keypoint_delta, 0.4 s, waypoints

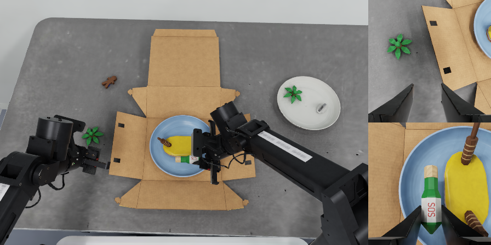R 36 791 281, -55 84 1, 2 0 100, 22. L -236 701 264, 13 88 46, 96 0 -27, 31. Camera 848, 0 89 45, 100 0 0

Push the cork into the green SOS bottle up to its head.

R496507500500500522499500478 L500498501504498502495497505
